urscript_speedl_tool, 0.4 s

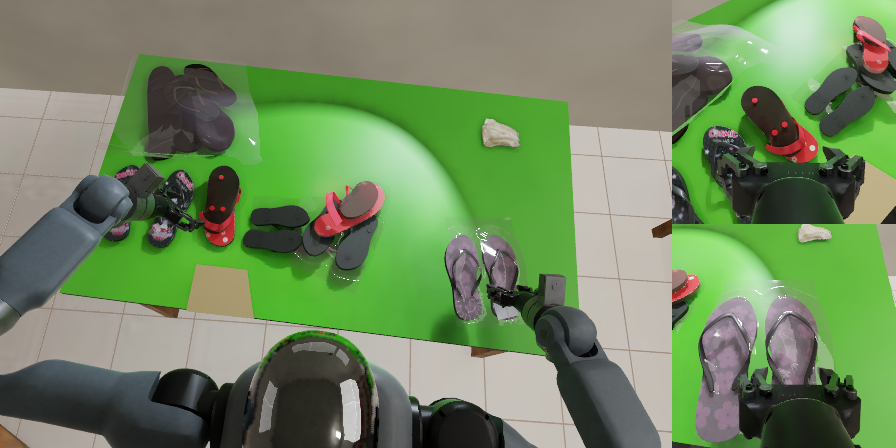R 426 1135 253, -4 87 48, 100 6 -2, 73. L -350 1098 438, 30 91 29, 70 0 -72, 98. Camera 1257, 1 94 34, 100 -1 0

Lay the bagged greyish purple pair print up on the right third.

speedl(in_tool([-0.050, 0.261, 0.038, -0.20, 0.04, 0.17]), a=5) # right
rq_move(175) # right
speedl(in_tool([0.000, 0.000, 0.000, 0.00, 0.00, 0.00]), a=5) # left
rq_move(13) # left
